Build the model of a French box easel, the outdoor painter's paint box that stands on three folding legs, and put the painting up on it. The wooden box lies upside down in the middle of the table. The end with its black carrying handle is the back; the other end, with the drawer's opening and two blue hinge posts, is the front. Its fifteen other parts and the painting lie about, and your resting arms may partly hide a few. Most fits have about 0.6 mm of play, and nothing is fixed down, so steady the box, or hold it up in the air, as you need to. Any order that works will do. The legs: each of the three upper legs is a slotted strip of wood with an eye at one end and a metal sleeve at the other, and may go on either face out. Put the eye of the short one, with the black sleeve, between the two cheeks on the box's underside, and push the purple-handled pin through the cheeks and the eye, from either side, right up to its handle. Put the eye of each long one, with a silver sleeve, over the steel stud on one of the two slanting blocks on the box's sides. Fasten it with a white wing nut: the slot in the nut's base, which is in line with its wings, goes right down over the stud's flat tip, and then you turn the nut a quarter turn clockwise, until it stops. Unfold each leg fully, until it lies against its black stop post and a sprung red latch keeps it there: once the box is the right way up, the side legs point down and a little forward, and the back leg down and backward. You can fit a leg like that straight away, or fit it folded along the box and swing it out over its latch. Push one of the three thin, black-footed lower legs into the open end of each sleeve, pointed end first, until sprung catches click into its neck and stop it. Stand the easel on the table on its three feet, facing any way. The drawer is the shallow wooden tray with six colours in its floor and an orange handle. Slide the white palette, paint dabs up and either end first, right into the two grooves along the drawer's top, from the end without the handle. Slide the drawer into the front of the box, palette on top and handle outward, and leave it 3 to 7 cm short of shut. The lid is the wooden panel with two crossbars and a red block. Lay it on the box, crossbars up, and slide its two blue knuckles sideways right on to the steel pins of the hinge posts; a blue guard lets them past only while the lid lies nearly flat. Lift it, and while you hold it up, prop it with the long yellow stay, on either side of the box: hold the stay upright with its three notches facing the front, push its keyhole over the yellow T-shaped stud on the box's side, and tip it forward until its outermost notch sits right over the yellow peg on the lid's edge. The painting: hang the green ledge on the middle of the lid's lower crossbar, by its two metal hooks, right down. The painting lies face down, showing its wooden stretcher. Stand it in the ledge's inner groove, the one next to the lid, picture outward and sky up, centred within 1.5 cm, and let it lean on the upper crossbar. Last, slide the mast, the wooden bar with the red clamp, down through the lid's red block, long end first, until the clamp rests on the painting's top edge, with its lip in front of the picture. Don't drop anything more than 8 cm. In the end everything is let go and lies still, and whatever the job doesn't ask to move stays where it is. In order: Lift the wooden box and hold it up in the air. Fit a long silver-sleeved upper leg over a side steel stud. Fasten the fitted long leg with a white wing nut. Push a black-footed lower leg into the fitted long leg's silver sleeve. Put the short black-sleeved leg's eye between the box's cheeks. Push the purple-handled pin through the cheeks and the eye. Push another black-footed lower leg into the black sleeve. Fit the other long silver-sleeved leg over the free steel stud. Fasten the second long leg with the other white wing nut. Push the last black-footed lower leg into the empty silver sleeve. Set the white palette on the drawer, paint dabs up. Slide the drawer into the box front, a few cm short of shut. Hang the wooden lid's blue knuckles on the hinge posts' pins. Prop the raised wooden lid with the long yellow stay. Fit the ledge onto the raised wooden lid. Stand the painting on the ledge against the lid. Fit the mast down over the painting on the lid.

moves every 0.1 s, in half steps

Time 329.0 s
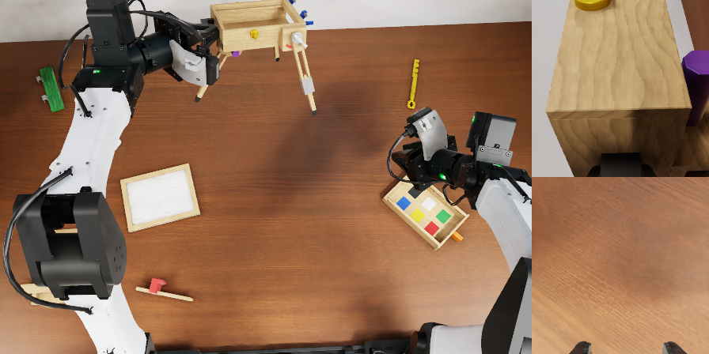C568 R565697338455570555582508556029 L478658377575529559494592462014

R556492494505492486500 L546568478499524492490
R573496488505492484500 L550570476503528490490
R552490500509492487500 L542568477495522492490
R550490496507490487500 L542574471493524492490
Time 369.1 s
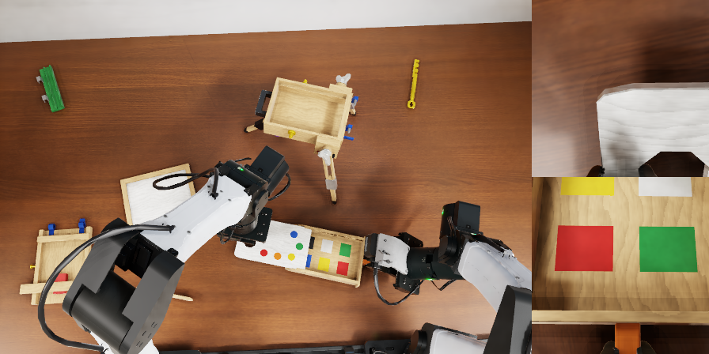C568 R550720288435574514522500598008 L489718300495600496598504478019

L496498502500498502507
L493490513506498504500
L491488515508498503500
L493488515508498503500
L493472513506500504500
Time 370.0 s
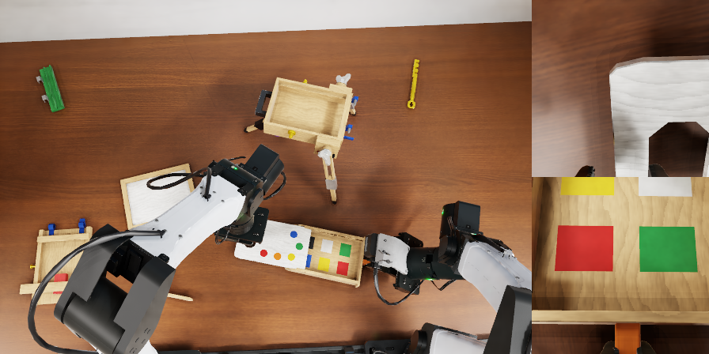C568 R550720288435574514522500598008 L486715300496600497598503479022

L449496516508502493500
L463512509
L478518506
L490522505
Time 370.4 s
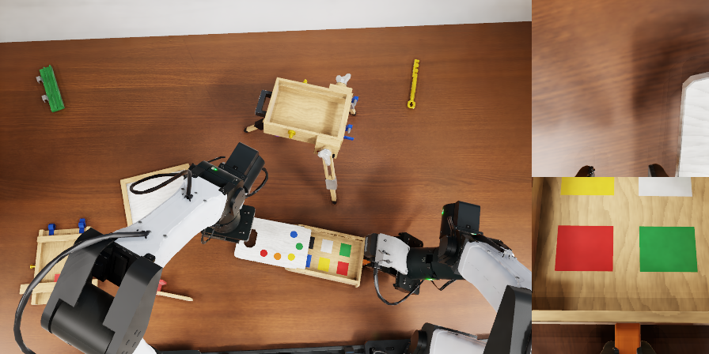C568 R550720288435574514522500598008 L481717302498600499598502478022

L490526503
L498520498
L505514492
L513510491
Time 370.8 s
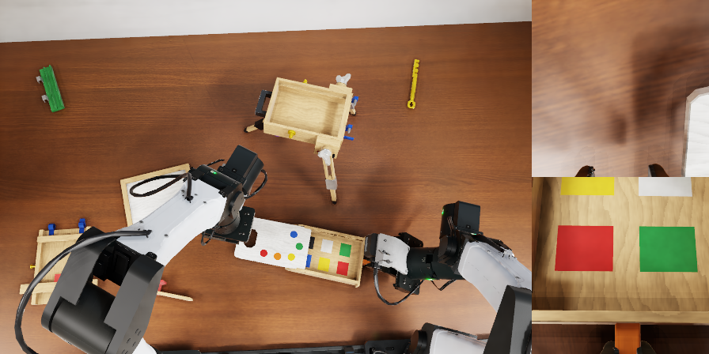C568 R550720288435574514522500598008 L481719302499600500597501477022

L517508491
L521508492
L524506494
L537506491
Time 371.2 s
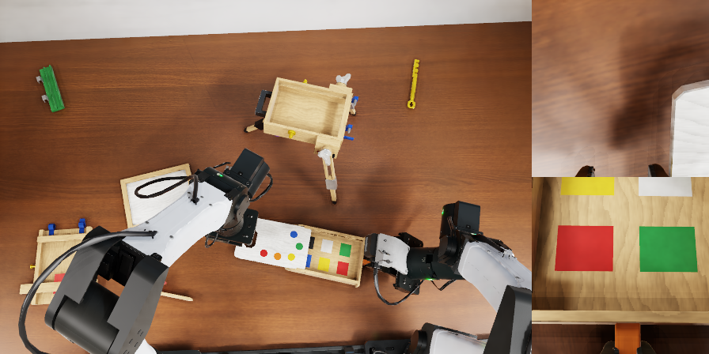C568 R550720288435574514522500598008 L482719301496600501597504478022

L553504488
L569502485495500492500
L585502482493500488500
L601500478491502481500
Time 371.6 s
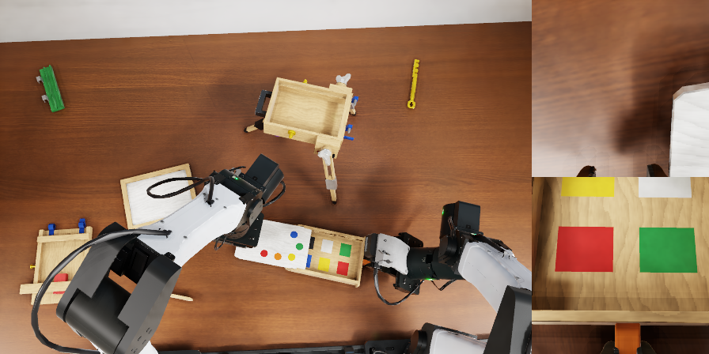C568 R550720288435575514522500598008 L482720301484599504596516479021

L614498475490502475500
L630498472487502467500
L644498467487502461500
L640500467485502455500
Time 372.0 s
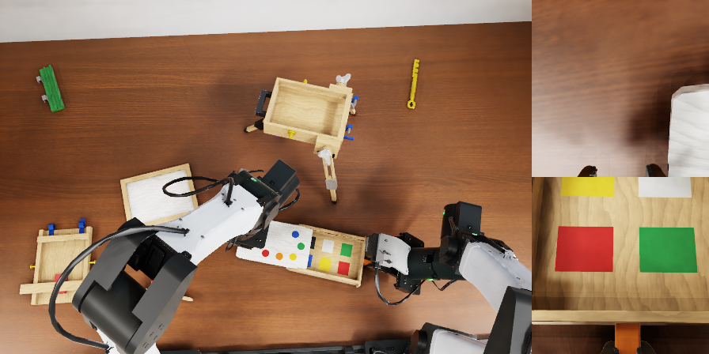C568 R550720288435575515522500597008 L483719301474596507594527480020

L638500467482502449500
L650500463480502445500
L650500465480502443500
L648500463480502443500
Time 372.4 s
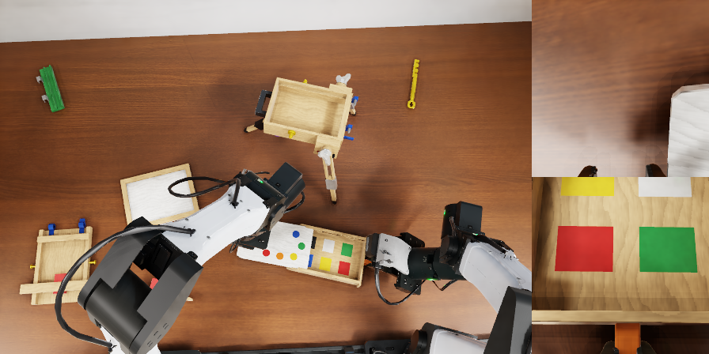C568 R551720288436575515523500597008 L484719302471595508593530480020

R496502498 L648500463478502442500
R496502498 L648500463477502440500
R496502498 L648502463477502440500
R496500498 L648502463477502440500
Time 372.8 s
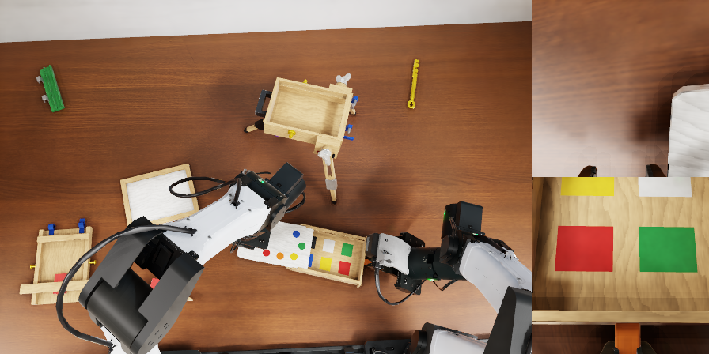C568 R551720288436575515523500597008 L484719302471595508593531481020

R496500498 L648500463477504440500
R494500498 L646502463477504440500
R494502498 L646502463477504440500
R494502498 L646502463477504440500
R494502498 L646502463477504440500
R494500498 L646502463477504440500
R494500498 L646502463477504440500
R494500498 L500500500500500500500
R494502498
R494502498 L508502499
R494500498 L508502499
R494500498 L510502499
R494500498 L506504502494500480500
R494502498 L502506504491500465500
R494502498 L504506502486502451500
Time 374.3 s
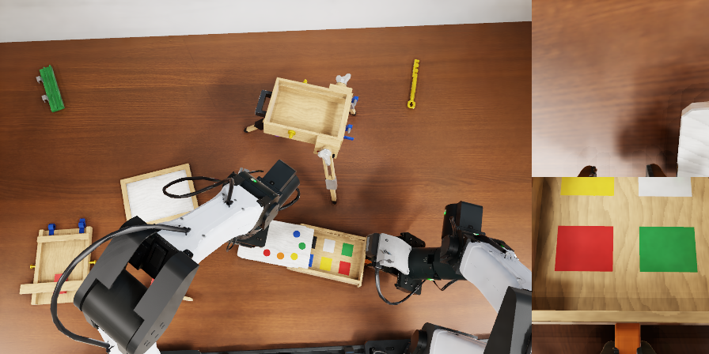C568 R551720288436575515523500597008 L483720303478597507596523481021

R494500498 L504500498484504445500
R494500498 L504496494484508445500
R494500498 L502494494484508447500
R494502498 L506492494489510461500
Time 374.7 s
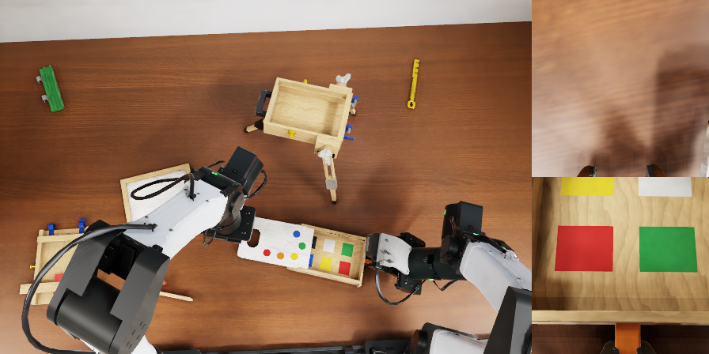C568 R551720288436575515523500597008 L482722303503600499598497482021

R494502498 L510490495494508474500
R494500498 L510490497499508484500
R494500498 L504488500501504490500
R494500498 L500490502504502494500
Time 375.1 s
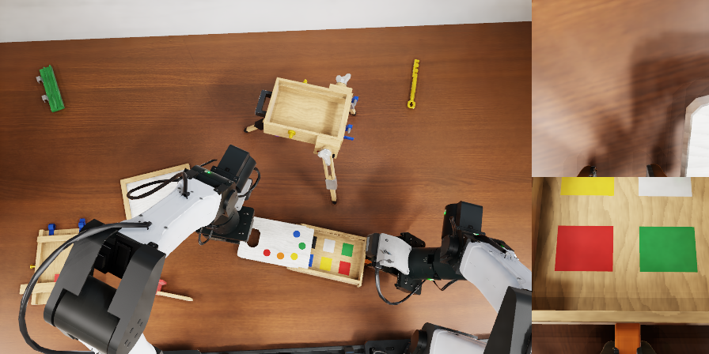C568 R551720288436575515523500597008 L483722302510599496597490478021

R494502498 L498490504
R494502498 L498492504
R494500498 L498496502
R494500498 L498498500
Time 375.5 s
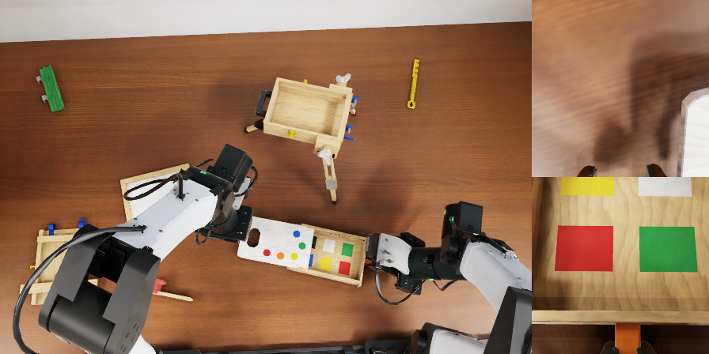C568 R551720288436575515523500597008 L483721302512599497597488478021

R494500498
R494500498
R494502498
R494502498
R494500498 L504498500
R494500498 L508496497500500502500
R494500498 L510494495
R494500498 L512492497498498504500
R494502498 L514492497
R494502498 L518490499
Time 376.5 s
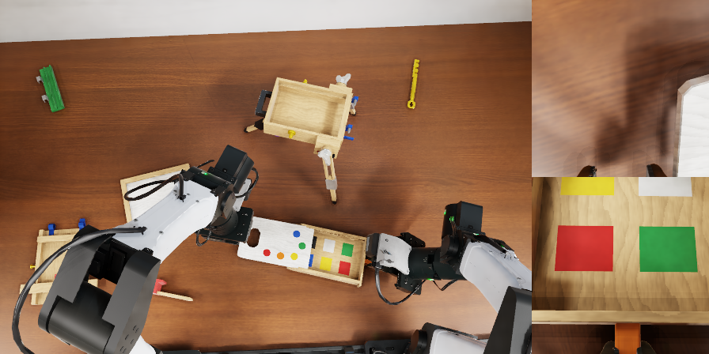C568 R551720288436575515523500597008 L484720301511599496597488478021

R494500498 L522490504
R494500498 L527490506
R494500498 L525490508
R494500498 L527492506
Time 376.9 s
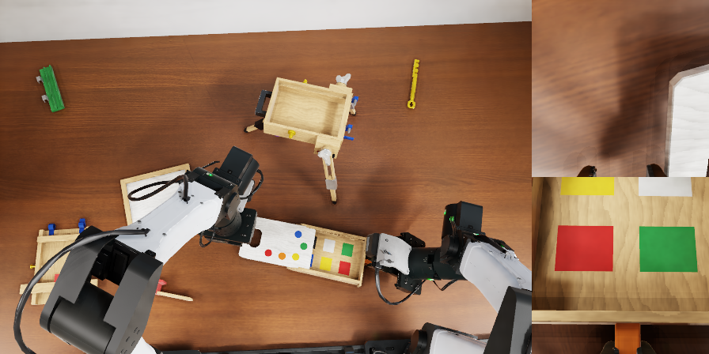C568 R551720288436575515523500597008 L485720301510599496597489479021

R494502498 L528492504
R494502498 L530494504
R494500498 L534494503
R494500498 L536494503
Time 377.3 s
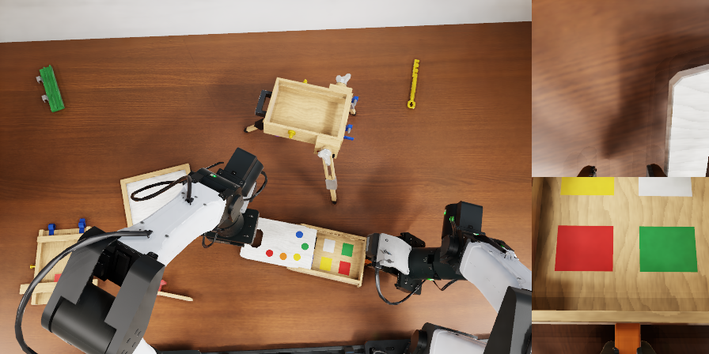C568 R551720288436575515523500597008 L486720300509600497597491479021

R494500498 L538494503
R494502498 L530496504
R494500498 L520500504
R494500498 L518500505
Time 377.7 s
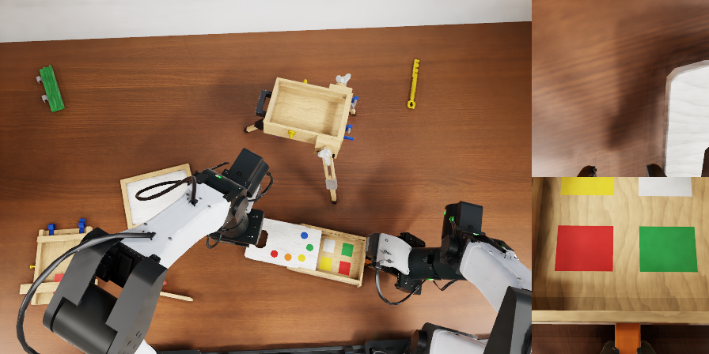C568 R551720288436575515523500597008 L488719300509600497597490478021

R494500498 L518500505
R494502498 L518500505
R494500498 L514504501
R494500498 L506506498
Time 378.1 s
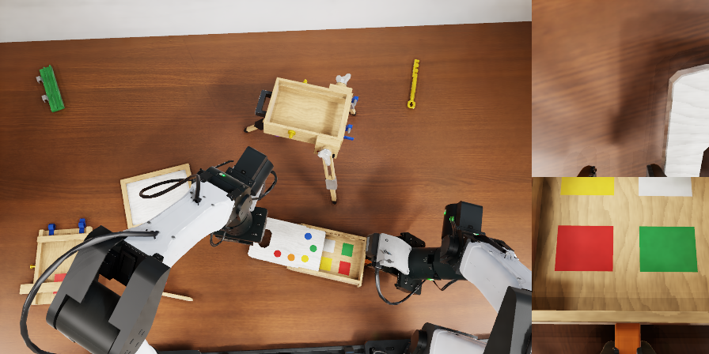C568 R551720288436575515523500597008 L490719301510599498597490479021

R494500498 L504504498
R494500498
R494500498
R494500498
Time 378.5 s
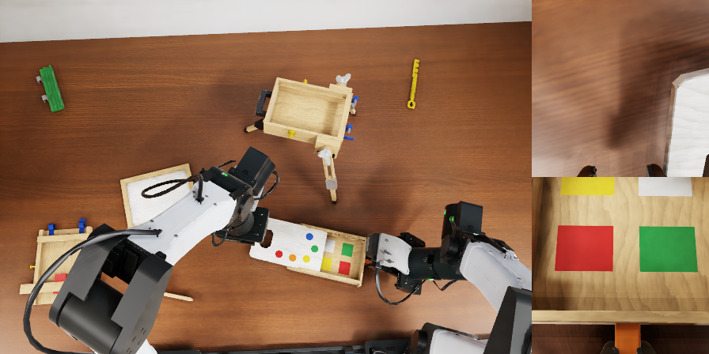C568 R551720288436575515523500597008 L491719301510599497597489479021

R494500498
R494500498
R494500498 L502500500
R494502498 L506500498
R494500498 L510500497
R494500498 L512500497
R494500498 L520500496
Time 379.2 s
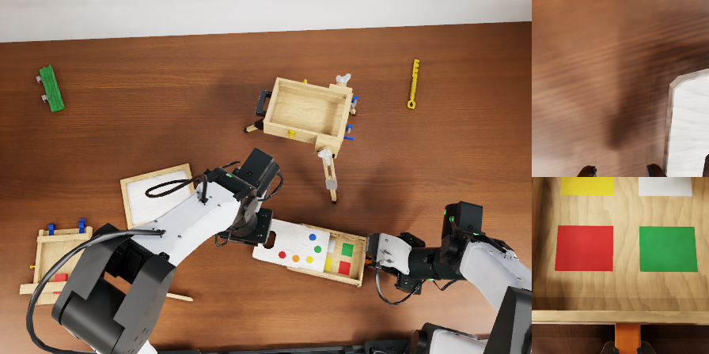C568 R551720288436575515523500597008 L493719300510599497597489478021

R494500498 L530500494
R494500498 L535500491
R494500498 L537502491
R494500498 L535502491
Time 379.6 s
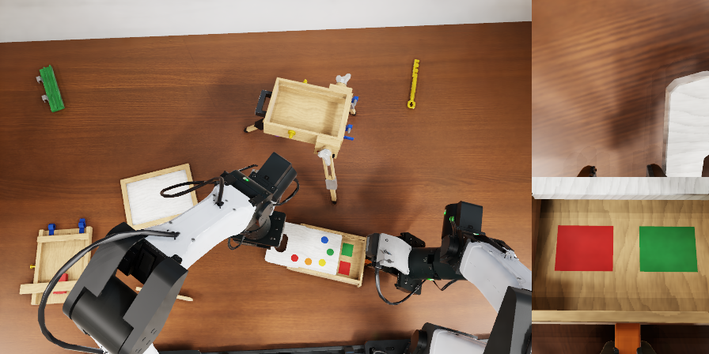C568 R551720288436575515523500597008 L499719299511599497597489477021

R494502498 L535502491
R494500498 L532500494
R494500498 L528500496
R494500498 L522500498
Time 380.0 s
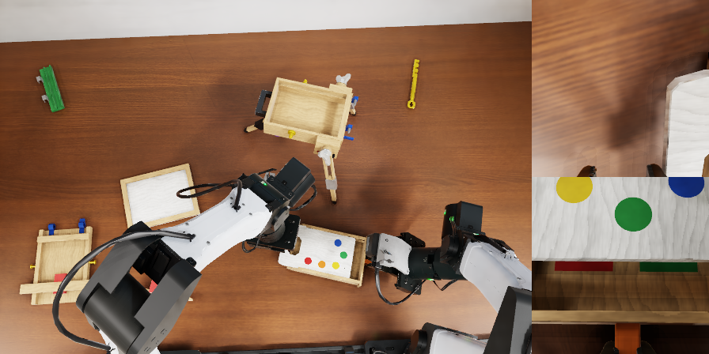C568 R551720288436575515523500597008 L505719297511599497597489477021

R494500498 L516500499
R494500498 L512500499
R494500498 L510500499
R494500498 L510502499
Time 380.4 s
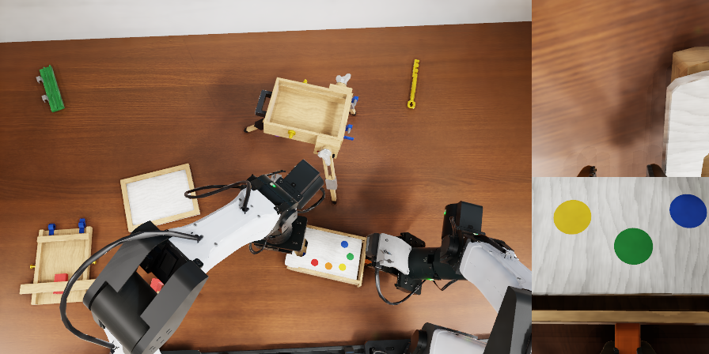C568 R551720288436575515523500597008 L508719297511599497597488478021

R494500498 L510502499
R494500498 L510502499
R494500498 L506502502
R494500498
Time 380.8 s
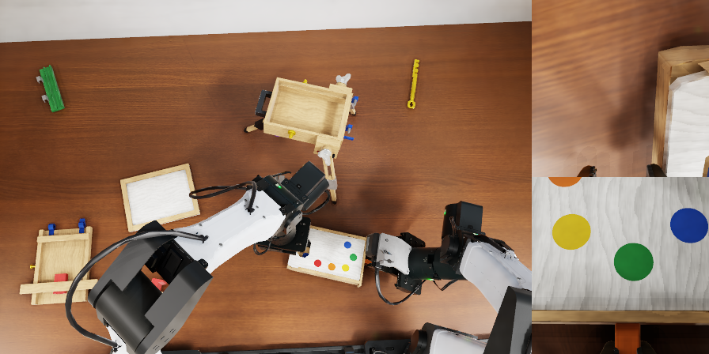C568 R551720288436575515523500597008 L510719296510599496597489479021

R494500498
R494500498
R494500498
R494500498
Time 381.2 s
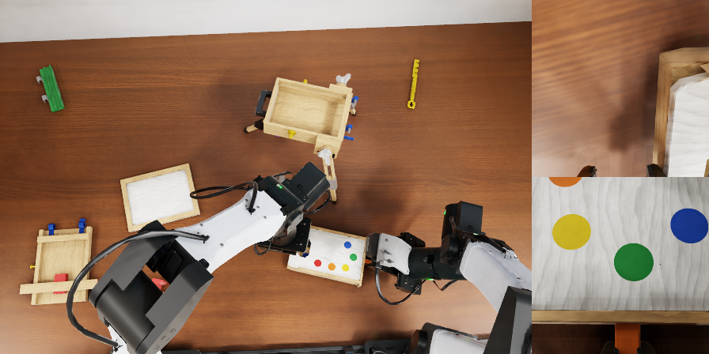C568 R551720288436575515523500597008 L510719296509600497597490479021

R494500498
R494500498
R494500498
R494500498
R494500498
R494500498
R494500498
R494500498 L486496503
R494500498 L471492508
R494500498 L465468509
R494500498 L460444507
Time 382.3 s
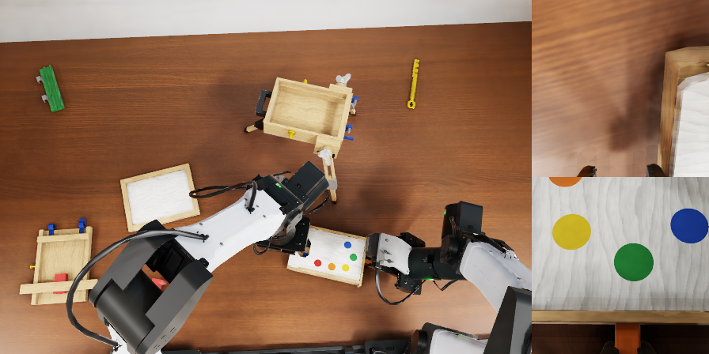C568 R551720288436575515523500597008 L508719296508600495597491479021

R500486496 L467428511508500493500
R506472496 L483420519517500487500
R528454498502500502493 L485426515517500485500
R545436509508502503493 L481438511515500489500
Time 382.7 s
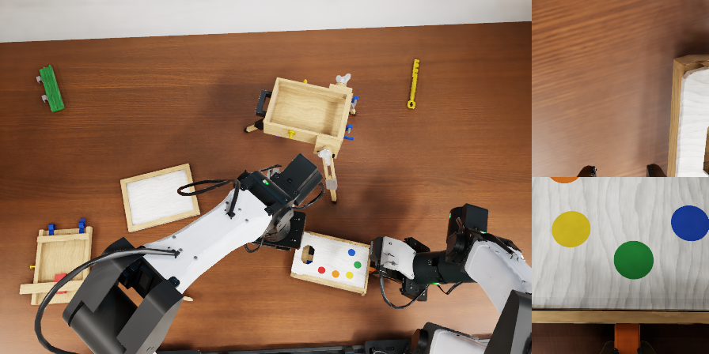C568 R554719283438578508524510597009 L507709297514599501597487478021

R546432527520500504493 L476454506511500491500
R548424549529504508493 L474458502510498493500
R547416559531510514493 L472458500510498493500
R539418563533512518493 L470464498508498495500
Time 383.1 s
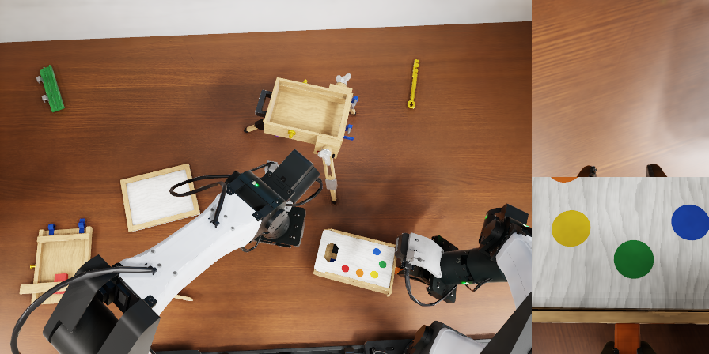C568 R565712283442581509529510595008 L508702298520598507596482477021

R538422573534518520493 L481468511516502499540
R536422579532522520493 L492472525524506502540
R530424582530524520493 L496474530528508504521
R525424592530524522493 L503478538536510503500
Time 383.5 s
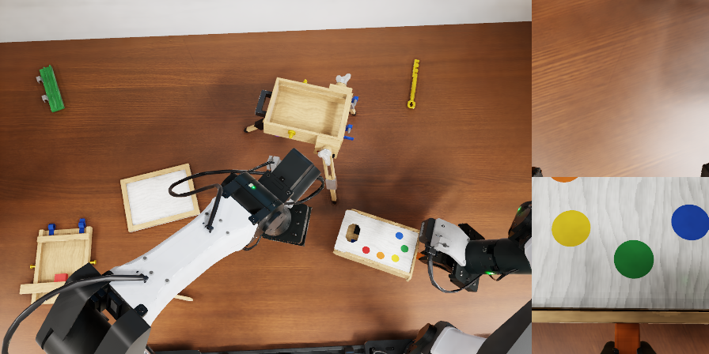C568 R574707289444581516536507593008 L510699301523596515595482474062

R522422603530524524493 L511482545542512503500
R516424601528522526493 L503488538538510505500
R512424605528518524493 L494498531537506509500
R508426610526514524493 L494502533539506511500
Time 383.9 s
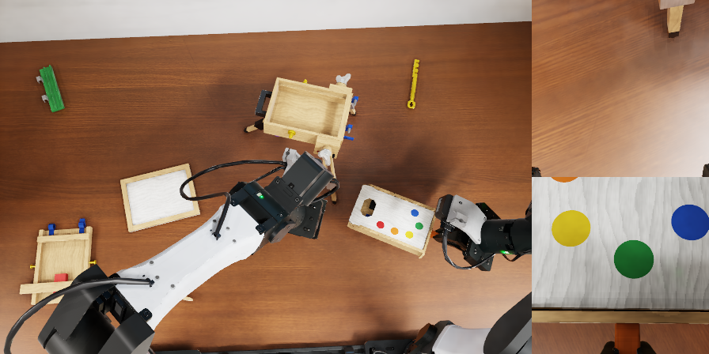C568 R580703299445581522543504590008 L517697308528590532592484465062

R504428606526510524493 L492502531537504511500
R498428608524502524493 L490502529537502511500
R494428611524496522493 L490506529539502511500
R492432607524494520493 L488506525535500511500
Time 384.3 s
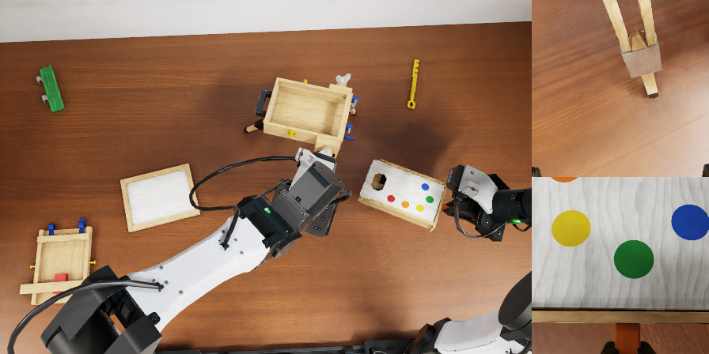C568 R585699311445581521541504591008 L523696313532581548591488459062

R490432607523490518493 L486506523535500513500
R488432609521486518493 L488506525537498511500
R488436603521486516493 L486510521533496512500
R478434604521484514493 L481512517533494514500
